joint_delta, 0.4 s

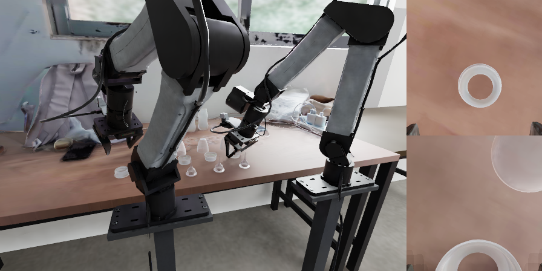R joints 39 87 37 -16 4 9, 246 -44 22, 36 21 -91, 49 -87 0, 67. L joints 28 53 35 -46 0 0, 193 334 101, 38 20 -90, 47 -88 0, 60. Camera -369 230 324, 91 -23 -34, -24 -97 0

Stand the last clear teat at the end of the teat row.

R485422526425498498501 L500500500500500500501
